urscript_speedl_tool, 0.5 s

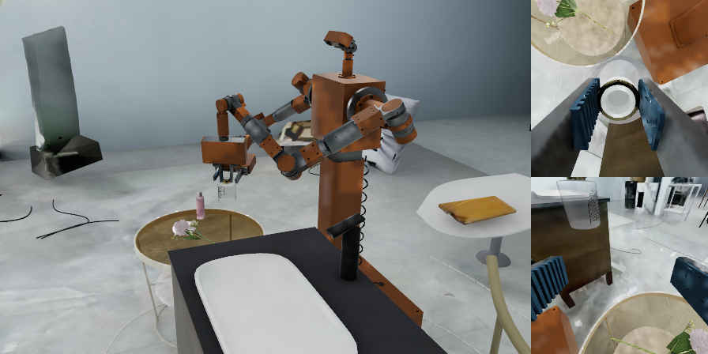R -163 696 1890, -29 30 -91, -95 -1 31, 88. L -145 625 1698, 2 98 17, 99 0 -11, 30. Camera 1027, 0 34 94, 100 0 0

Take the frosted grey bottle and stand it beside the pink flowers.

speedl(in_tool([0.098, -0.108, 0.139, -0.01, 0.00, 0.00]), a=5) # right
rq_move(0) # right
speedl(in_tool([0.025, -0.012, 0.008, 0.00, 0.00, 0.00]), a=5) # left
rq_move(255) # left
